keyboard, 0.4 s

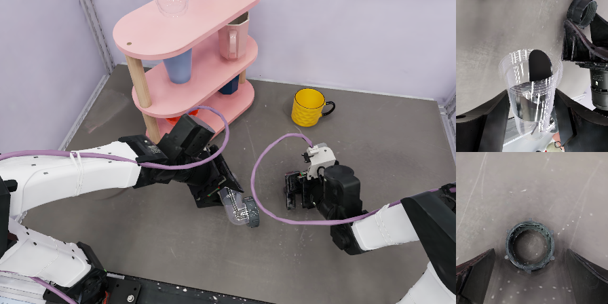R 186 722 435, -25 44 86, 96 0 28, 82. L -2 640 363, 54 79 29, 75 -61 26, 49. Camera 749, -1 80 60, 100 1 0

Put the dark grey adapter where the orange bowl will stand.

R> x12 L> x41
